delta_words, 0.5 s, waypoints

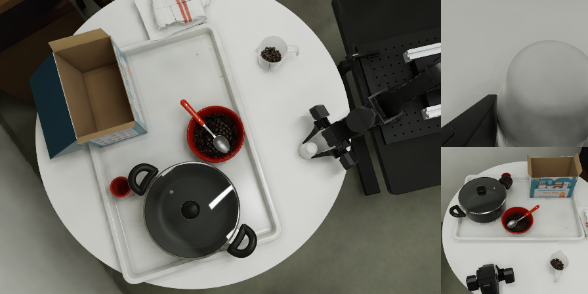R 246 1099 161, -71 57 -40, -49 0 87, 39. Camera 1138, -1 99 15, 100 1 0

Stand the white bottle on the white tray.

R left 50 up 53 away 44 cw 9 close 39
